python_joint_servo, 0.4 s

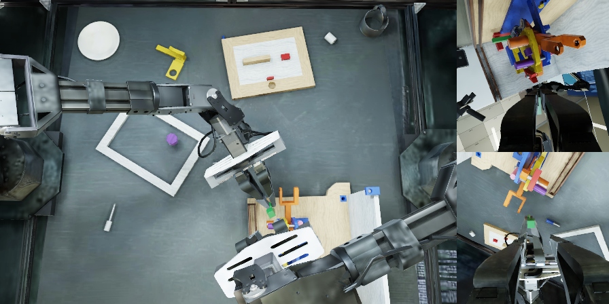R joints 25 24 -28 -16 109 -96, -120 -62 221, 35 -14 -93, -43 86 -29, 26. L joints 13 27 6 -79 58 -48, -70 -71 150, -74 -53 -42, 44 -85 28, 0. Camera -122 3 857, 20 0 -98, 1 -100 0
right.servo_j([0.431, 0.414, -0.483, -0.271, 1.896, -1.682])
right.gripper.move(0.026)
left.servo_j([0.220, 0.467, 0.110, -1.378, 1.007, -0.835])
left.gripper.move(0.000)

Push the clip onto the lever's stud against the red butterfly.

right.servo_j([0.421, 0.409, -0.471, -0.263, 1.892, -1.691])
right.gripper.move(0.025)
left.servo_j([0.212, 0.458, 0.115, -1.376, 1.005, -0.842])
